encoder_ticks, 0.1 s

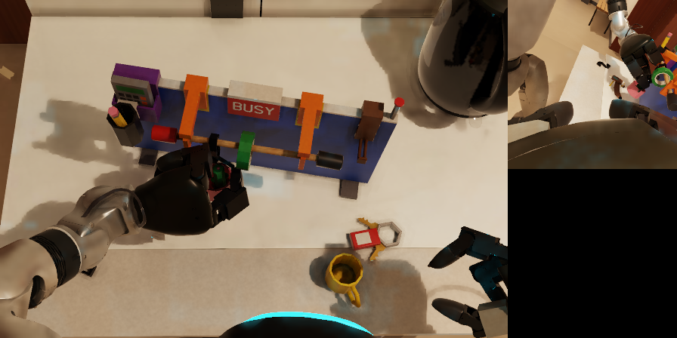R joints -46 -98 106 -5 28 -59 -39, 201 -169 188, -7 94 -32, 88 21 43, 34, tips -30 63 127, -28 104 123, -56 44 54. L joints -50 56 -90 16 74 25 63, 341 94 119, 86 -28 -44, -25 -96 12, 50, tips 8 55 132, 6 115 136, 43 41 59. Camera 16 30 871, 40 2 -92, 10 -100 2
1528,932,3250,1994,2370,1375,1599,34,-30,63,127,-28,104,123,-56,44,54,1481,2684,1028,2232,2887,2335,2770,50,8,55,132,6,115,136,43,41,59

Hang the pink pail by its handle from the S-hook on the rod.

1528,932,3250,1994,2370,1375,1599,31,-30,62,127,-28,105,123,-56,44,54,1487,2677,1029,2240,2893,2351,2770,42,8,55,133,6,115,136,43,41,59
